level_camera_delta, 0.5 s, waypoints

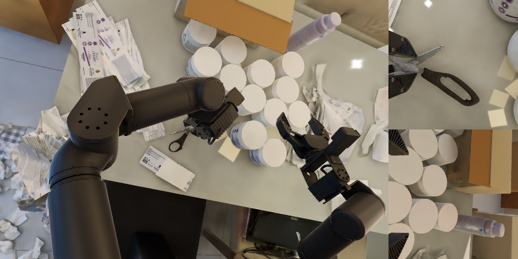R 542 655 112, 8 59 80, 100 1 -10, 108. L 252 822 76, 0 100 1, 70 0 -71, 26. Camera 866, 30 95 8, 95 -30 0

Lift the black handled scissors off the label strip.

L520514511500500500474
